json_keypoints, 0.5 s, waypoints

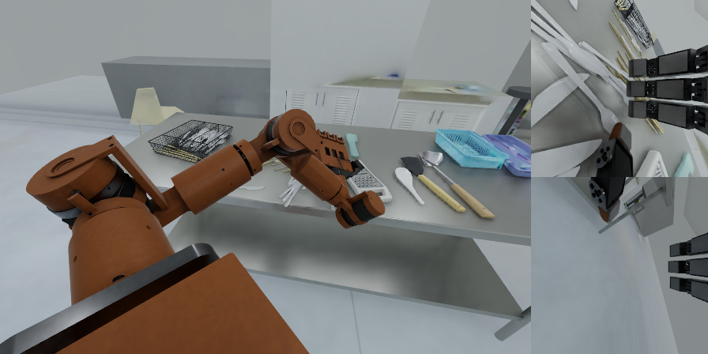R 501 -438 -226, 58 12 -80, -14 99 5, 114, tips -129 -30 147, -227 -163 111, -204 -195 108, -176 -221 95. L 688 510 17, -7 30 -95, -20 93 31, 25, tips -132 67 122, -124 96 122, -98 120 121, -74 144 110. Base. Head 53 35. Camera 57 44 513, 50 65 -57, 80 -60 0
{"right": {"points": [431.4, -452.7, -129.8, 510.7, -504.0, -229.6, 491.3, -371.6, -223.1], "thumb": [-129.3, -29.6, 147.4], "index": [-227.3, -162.8, 110.6], "middle": [-203.7, -194.9, 108.1], "ring": [-176.4, -221.2, 95.1]}, "left": {"points": [696.0, 473.9, 130.8, 683.4, 530.9, 23.5, 692.3, 488.7, 9.6], "thumb": [-132.5, 66.9, 122.1], "index": [-123.7, 96.2, 121.6], "middle": [-98.0, 120.4, 121.2], "ring": [-73.8, 144.0, 109.7]}, "base": [0.0, 0.0, 0.000], "head": [0.924, 0.604]}

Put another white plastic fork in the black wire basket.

{"right": {"points": [431.4, -452.9, -129.7, 510.7, -504.1, -229.6, 491.1, -371.7, -223.2], "thumb": [-129.0, -29.9, 147.3], "index": [-226.6, -162.5, 111.2], "middle": [-203.0, -194.4, 108.8], "ring": [-176.2, -221.0, 95.3]}, "left": {"points": [685.8, 472.5, 143.1, 673.8, 525.8, 33.9, 683.3, 483.8, 21.6], "thumb": [-132.7, 67.0, 121.9], "index": [-123.4, 95.9, 121.6], "middle": [-97.9, 120.3, 121.2], "ring": [-73.9, 144.2, 109.7]}, "head": [0.922, 0.606]}
